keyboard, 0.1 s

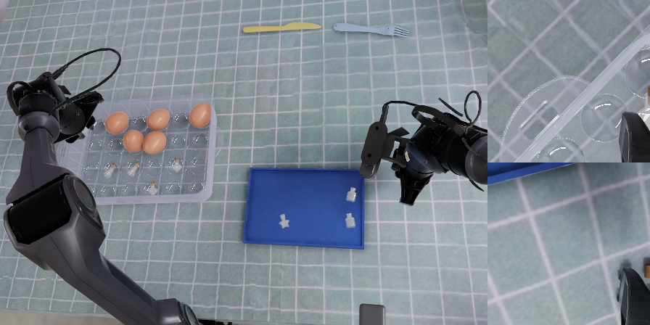R 123 820 321, -5 97 23, 35 -20 91, 13. L -503 786 448, -20 95 24, 74 -2 67, 18. Camera 863, -19 90 39, 98 21 0

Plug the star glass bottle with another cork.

R> d4 f3 k2 e4 L> f5 x6
